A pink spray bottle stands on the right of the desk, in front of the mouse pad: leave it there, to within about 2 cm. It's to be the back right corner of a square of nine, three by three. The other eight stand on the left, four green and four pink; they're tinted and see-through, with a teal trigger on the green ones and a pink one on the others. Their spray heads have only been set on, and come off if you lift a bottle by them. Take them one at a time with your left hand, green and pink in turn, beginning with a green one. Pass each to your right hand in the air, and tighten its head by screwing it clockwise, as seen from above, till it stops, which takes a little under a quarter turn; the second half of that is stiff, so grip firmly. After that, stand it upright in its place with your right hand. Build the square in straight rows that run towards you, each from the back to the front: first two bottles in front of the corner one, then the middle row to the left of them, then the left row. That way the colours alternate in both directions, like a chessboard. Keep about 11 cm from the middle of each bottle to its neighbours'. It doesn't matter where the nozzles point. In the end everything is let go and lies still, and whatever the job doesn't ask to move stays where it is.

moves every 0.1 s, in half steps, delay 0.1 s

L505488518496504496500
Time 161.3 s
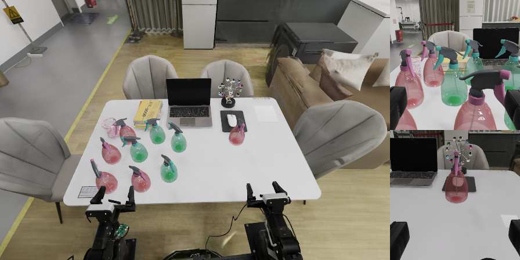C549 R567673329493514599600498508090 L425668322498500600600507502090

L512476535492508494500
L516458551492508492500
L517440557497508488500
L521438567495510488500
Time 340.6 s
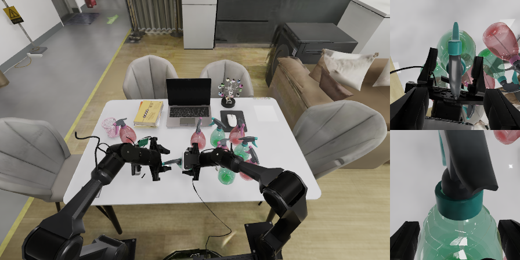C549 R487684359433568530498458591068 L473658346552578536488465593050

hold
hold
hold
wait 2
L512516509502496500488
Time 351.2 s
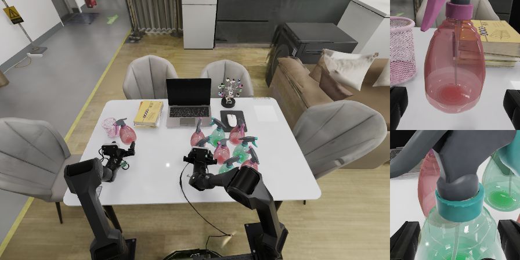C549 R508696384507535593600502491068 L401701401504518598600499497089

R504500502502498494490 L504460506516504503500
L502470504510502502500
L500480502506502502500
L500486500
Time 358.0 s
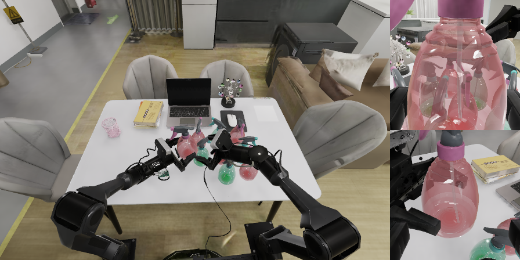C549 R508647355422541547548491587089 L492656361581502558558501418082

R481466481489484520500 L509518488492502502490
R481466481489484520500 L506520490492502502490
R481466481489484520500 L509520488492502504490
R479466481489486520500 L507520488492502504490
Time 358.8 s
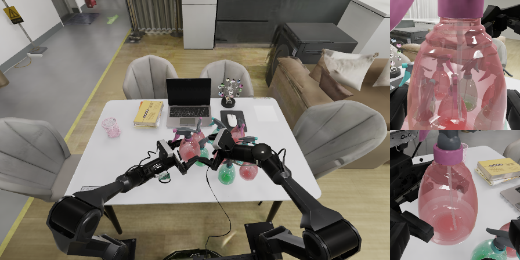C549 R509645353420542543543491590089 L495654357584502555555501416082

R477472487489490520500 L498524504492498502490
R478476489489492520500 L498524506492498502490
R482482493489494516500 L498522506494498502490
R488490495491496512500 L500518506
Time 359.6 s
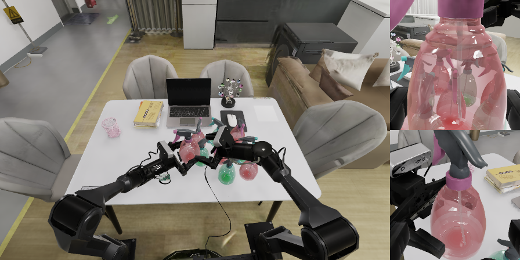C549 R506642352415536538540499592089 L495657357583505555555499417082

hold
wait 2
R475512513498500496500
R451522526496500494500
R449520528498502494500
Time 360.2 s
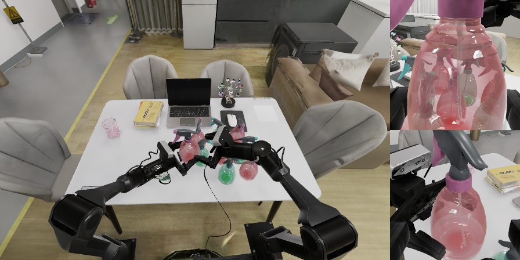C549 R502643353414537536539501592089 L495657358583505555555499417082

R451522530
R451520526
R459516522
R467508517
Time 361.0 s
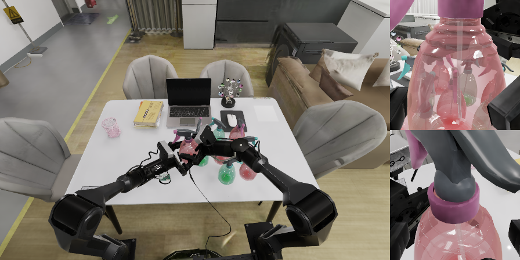C549 R492650359416540537541503591089 L495657358583505555555499417082

R498488498508498498500
R498488496508498498500
R498488494508498498500
R498488494508498498500
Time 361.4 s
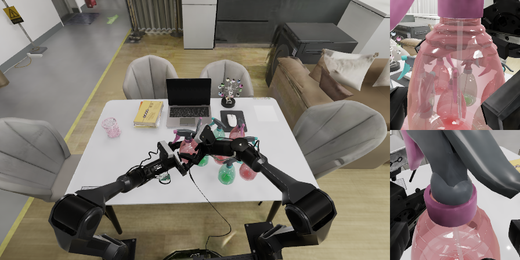C549 R491650360416540537541502591089 L495657358583505555555499417082

R500488496506500498460
R502488498506500500460
R502490498504500500472
R502492498502500500479
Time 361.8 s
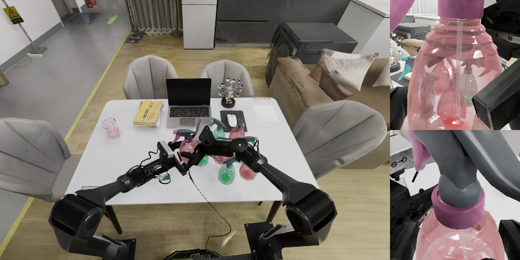C549 R491650359416540537540501592070 L495657358583505555555499417082

R502494498502500500479
R502494500502500500479
R502496500 L500502500498500502514
R500496500 L500502500498500502509
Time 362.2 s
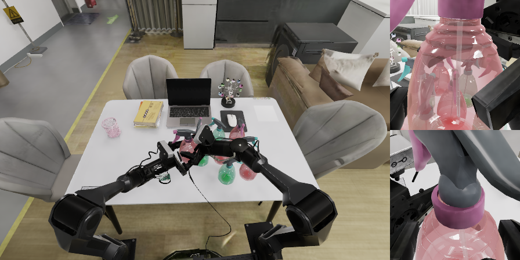C549 R491649359416540537540500592070 L495657358583504555555500417083

L500502500498500500507
hold
R500506500
R500508500
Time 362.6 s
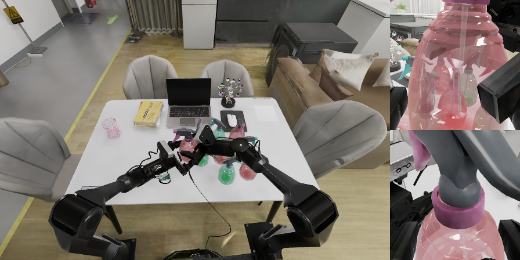C549 R491648359416539537540499592070 L495657358583505555556499417089

R500506502 L487498487
R500506500 L471498479
R500506500 L450498464
R500506500 L436494451
R500506500 L436494451
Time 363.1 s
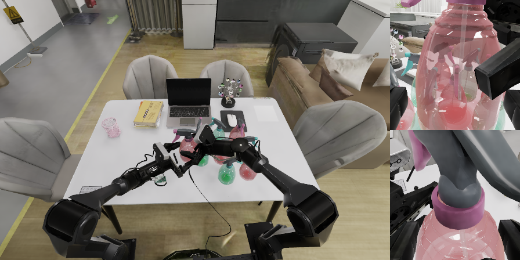C549 R491648359416539537540499592069 L488657354583506556556499417089

R498516498502504494490 L436506451490494500500
R496528496507508488490 L434520453480486499500
R498528496506510490490 L449522468480486497500
R500524496506510490490 L455534484472478497500
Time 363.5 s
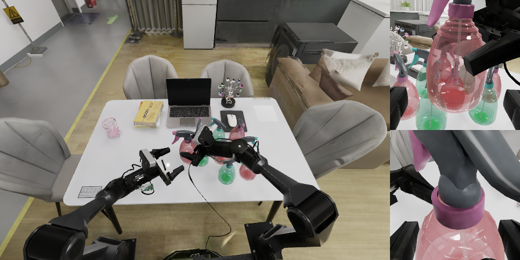C549 R490651358418542540542496591069 L478656346581507559559495420089

R500518494508508490490 L456542492466472494500
R502516494510508490490 L452548500460466490500
R502518496510508490490 L450548508460462488500
R502518494510508490490 L449544516461460484500
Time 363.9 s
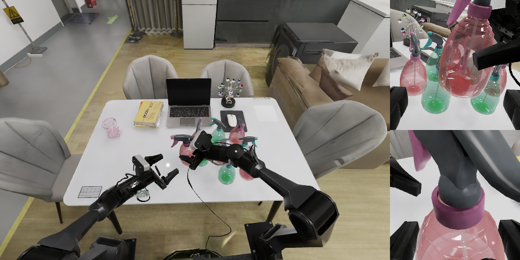C549 R490654358422544544545491589069 L471661344571515569570481431089

R502516496511508488490 L451540518463460482500
R504516496511508488490 L455538520463460480500
R504518496511508488490 L457538520465462480500
R506518496512508491490 L459536520465464480495
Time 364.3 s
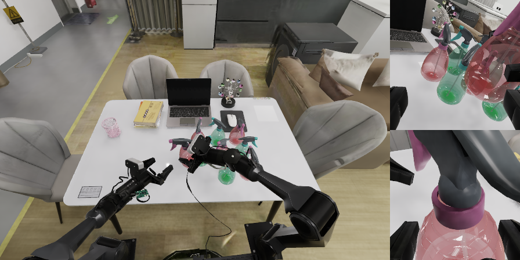C549 R490658357425546547547486587069 L464665347556521580580463453089

R506516496512508491490 L463536520465466480495
R506516498514508491490 L467532519463468478493
R506514498514508491490 L471528519465468478500
R506516498515508489490 L477518519467470476494
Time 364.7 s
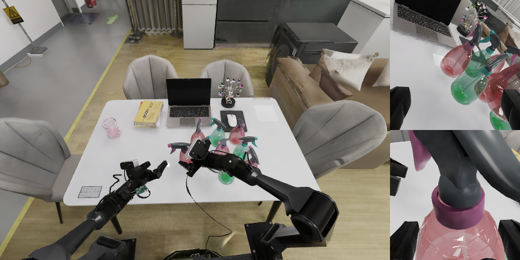C549 R490661355428547552549481585069 L458669350543531585581446479081

R508514498515508489490 L483512517469472477500
R508516498515508489490 L487506513467474474494
R508516498515508489490 L491504512467474474500
R508518498515506489490 L496500508467476474494
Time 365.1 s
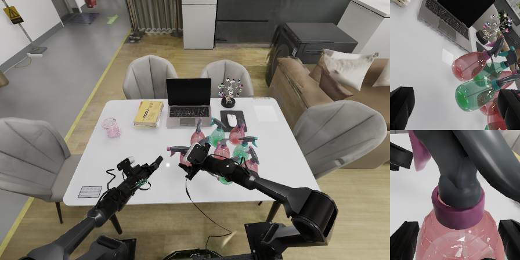C549 R490664355433548556551475582069 L454670352533540585573432504074

R508518498515506489490 L498500506469478477500
R508520498517506489490 L504496502469480475494
R508522498517506489490 L508494500469480475500
R508522500519506489490 L514490497467482472494
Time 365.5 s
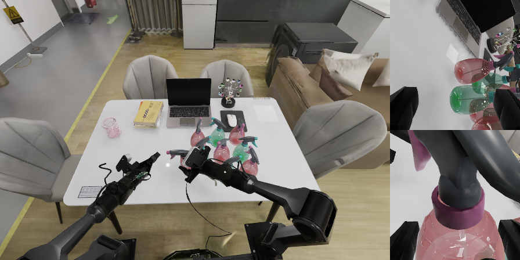C549 R490667353436549559552471580069 L454668352528549582558423526067

R506522500519506487490 L518490495467484472500
R508520502521506487490 L526490491465486474494
R510518504523506485490 L531492487463488474500
R510518506525506487490 L535494484461490474494
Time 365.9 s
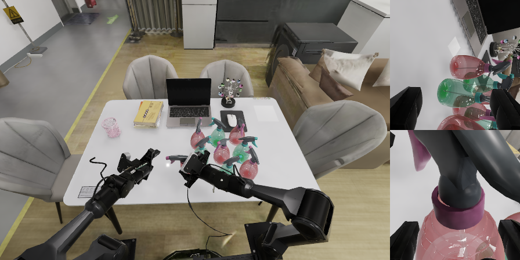C549 R491672351440550562552466578069 L458664351530557576539420545060

R510518506525506487490 L539500482459490476500
R510516504525506487490 L545504478457494476494
R510514504527506487490 L545504474455494478500
R510512504527504487490 L547504470455496478494
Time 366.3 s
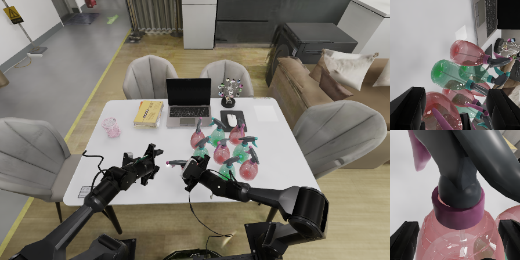C549 R491677350444550566552459575069 L465660347537566566522425563053

R510512506527504487490 L550506464453498480500
R508508506527504489490 L548508464453500482500
R508504506526502491490 L544510464457502486500
R506498506526502491490 L538512468462502490500
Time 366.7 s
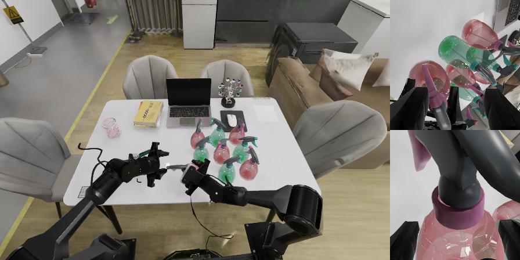C549 R493682349448550570552453572069 L472657343546573552511438578050

R504490508524500493490 L523516477474502497500
R502486508524500495490 L519518481476502499500
R504488508522500495490 L517518481478504499500
R506488508522500495490 L519516481478504499500
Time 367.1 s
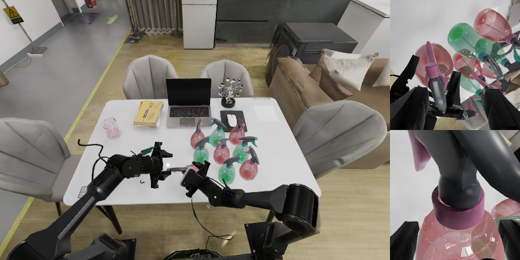C549 R493683348450549572551450570069 L475656340549575545507445583050

R504486508522498495490 L519516481478504499500
R504486508522498497490 L517518481478504499500
R502486508522498497490 L517518479478504499500
R500484508522498495490 L517518479478504499500
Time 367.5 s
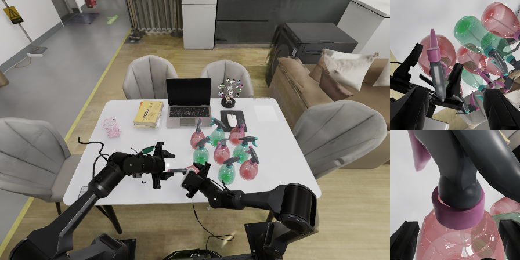C549 R494685348451549572551449569069 L478655338552576540505450587050

R500482508522498497490 L513518483482504501500
R500480508522498497490 L509520486484504503500
R502478510520498497490 L505522488488504505500
R500476510520498497490 L504522490488504505500
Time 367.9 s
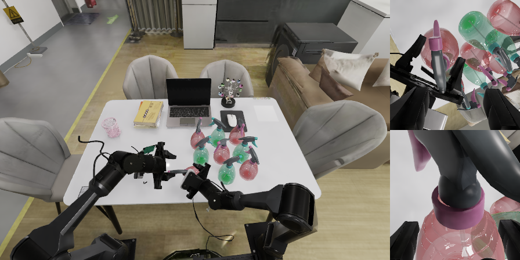C549 R494686348452548573551448568069 L479655337553576538504453588050

R500478510520498497490 L504522490490504506500
R500478510518498499490 L502522490490504506500
R500484508514498499490 L502518492492504506500
R500490504508498498490 L500512494494502504500
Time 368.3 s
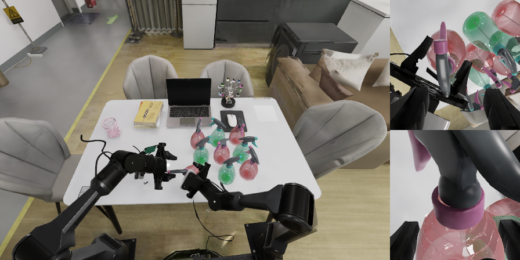C549 R494683349451544575550443565069 L479656337552578534506457590050

R500494502 L500506496
hold
hold
hold
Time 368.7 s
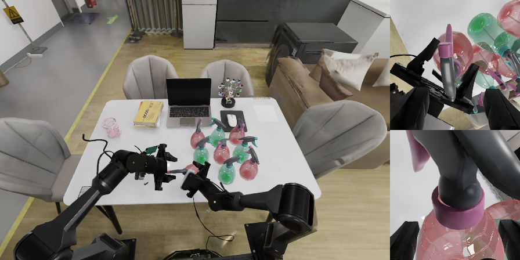C549 R494683349451543576549442565069 L480657336552579533507458591050

hold
L504512498500494500483
L510522494500486500483
L516534503498482498491
L516538511496484496500
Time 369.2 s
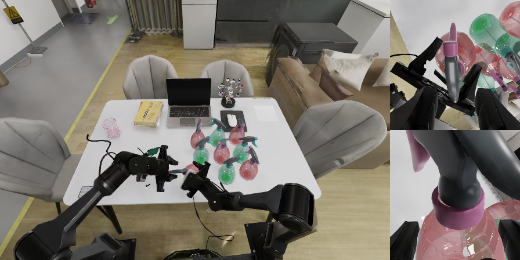C549 R494683349451543576549441565069 L481660335550580534503459591033

L513530517498488496500
L513528517498492498500
L511524515498494498500
L509522512
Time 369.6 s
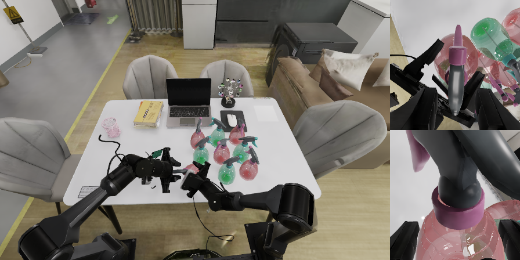C549 R494683349451543576549441565069 L484664337550580535497462592033

L506520510
L506516508
L502512504502498498467
L502508502502498498467
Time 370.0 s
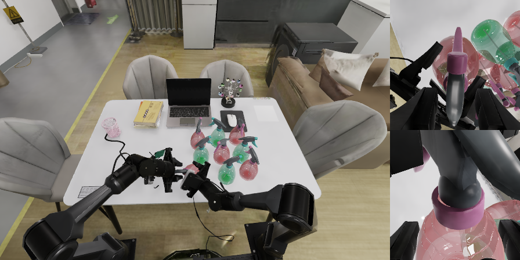C549 R494683349451543576549441565069 L485666338549580535497462592019

L500504502502498498482
L500504502502498498487
L500504502502498498487
L500502502502498498487
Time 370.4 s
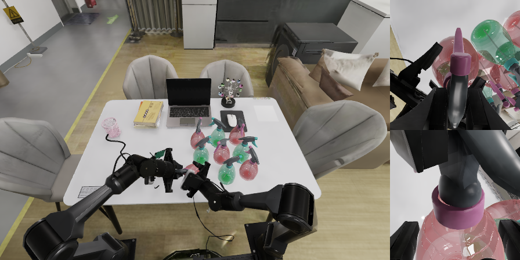C549 R494683349451543576549442565069 L485666338549580535497461592014

L498502502510510504490
L498500502518524511490
L498500502523534517490
L498500502527540519490
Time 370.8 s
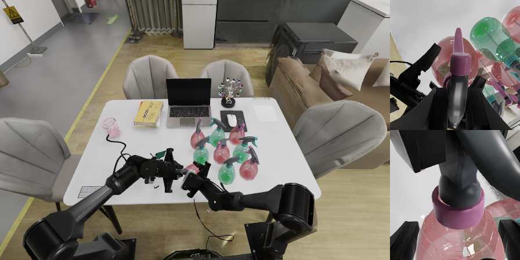C549 R494683349452543576549442565069 L485667339550579536506456589014

L498498502527540519490
L498498502527540521490
L498498502527540521490
L498498504527542521490
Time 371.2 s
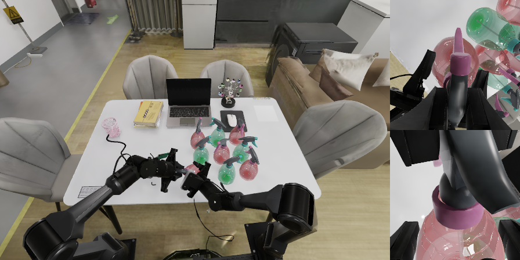C549 R494683349452544576549442565069 L485667339550579536529446579014

L498498504529544521490
L498498504529544521490
L500498504529542521490
L500498502529542523490
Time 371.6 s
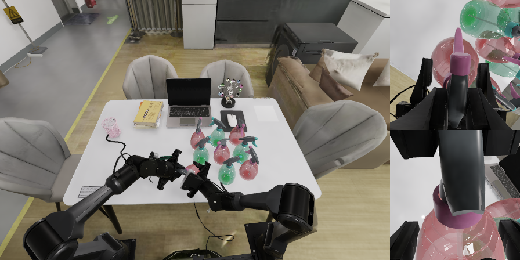C549 R494683349452544576549442565069 L485667339550579536550440562014

L500498502529544523490
L502496502529546523490
L502498502531546523490
L502498502529546523490
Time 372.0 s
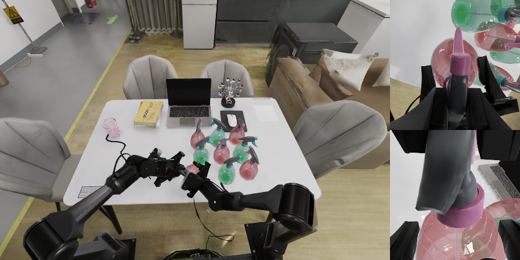C549 R494683349451543576549442565069 L485667339550579536567439542014

L502496502529546523490
L502498502529546525490
L502498500529546525490
L502498500531546525490
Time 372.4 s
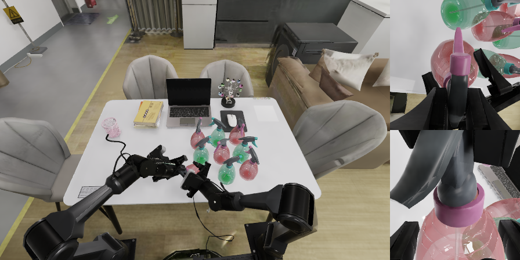C549 R494683349451543576550443565069 L485666339550579536579442518014

L502498500527542523490
L504498500523538519490
L502500500517528515490
L502500500513522513490
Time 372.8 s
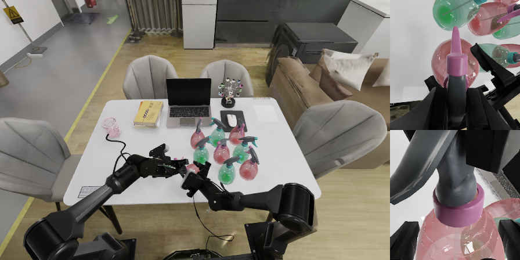C549 R494683349452542577551442564069 L485666339550579536584446502014

R500504498 L502500500512518511490
R500504498 L502500500510518510490
R500504498 L502500500510516510490
R500504498 L502500500510516510490
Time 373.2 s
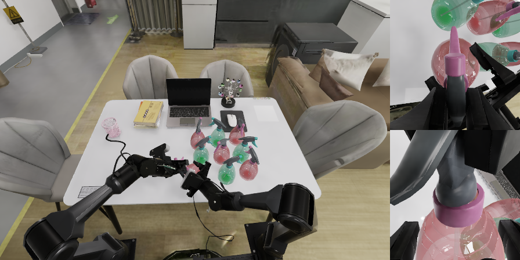C549 R495683349452542577551442564069 L485666340550579536584446501014

R498504498 L500500498508514508490
R498504496 L500500498508514508490
R498504496 L500502496506512506490
R498504496 L500502496504508506490
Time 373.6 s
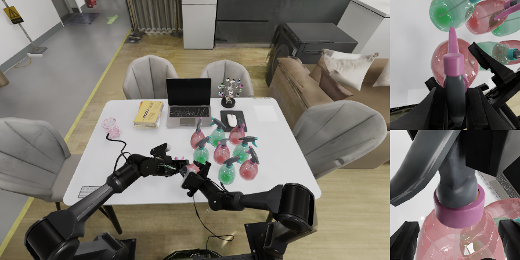C549 R495682350452542577551442564069 L486666340550579536585448496014

R498504496 L498502496502506504490
R498504496 L498502496
L498502496
hold
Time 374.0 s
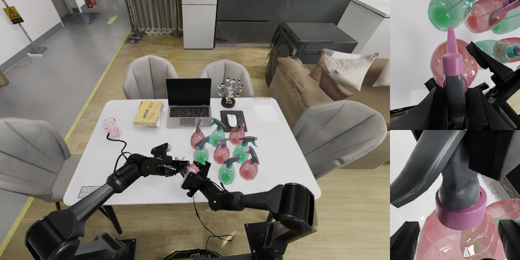C549 R494683349452543576550442564068 L486666340550579536586449494014

hold
hold
L498502500500500500524
L498500500500500500524
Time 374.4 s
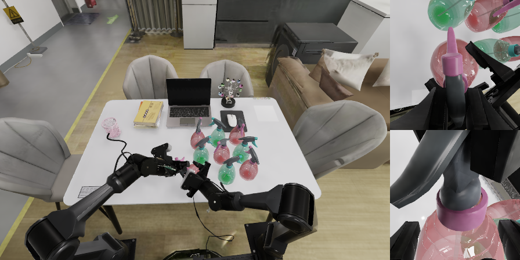C549 R494683349451543576549441565068 L485666339549580535586451490018

R504500504 L500500500498494498519
R510496510500508508490 L502496506492484490500
R512496511498510510490 L500494508492482490500
R512496511500510508490 L500494508494484490500
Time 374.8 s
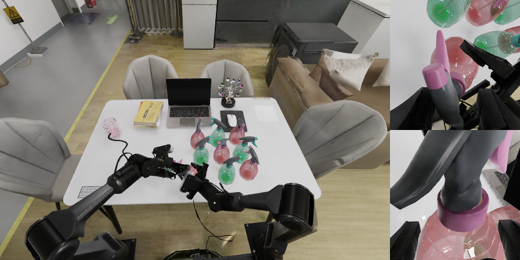C549 R492683347449543574545441566068 L485667338548581534587454486037

R510498510500508504490 L500496508494486492500
R510500508500506502490 L494484502498490494500
R508502504 L486472493498494496500
R506504502 L471452481
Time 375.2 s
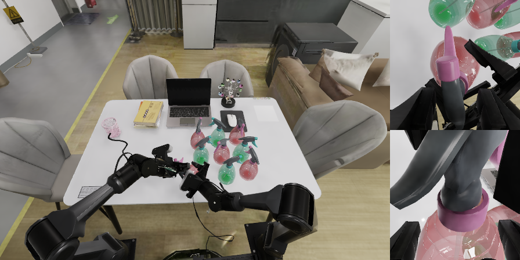C549 R493682348450542576548441565068 L485666338549580535587451492037

R504504502 L459432470
R502504500 L471442477
R506506504494508510490 L469446481504500500512
R510508508485518519490 L463446482506500500512
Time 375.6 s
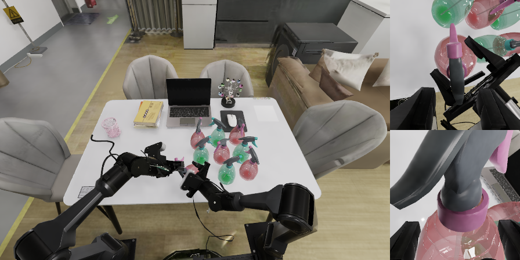C549 R494682349451542576550442564068 L480658335549580535586450492043

R512512511481524529490 L456450490512500503507
R511512513479528531490 L458456496518500505500
R511512513478528533490 L460466504522500507513
R511510513478528533490 L459474510524500509513
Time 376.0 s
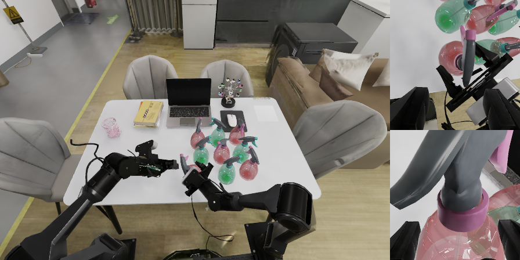C549 R496685350456543578568459561068 L474651334548577542587451491055

R509506512480528533490 L459480512524498509520
R511504515482528533490 L459486516524498509515
R511504515482528533490 L461488518526498509522
R509502516484528535490 L461486520526498511515
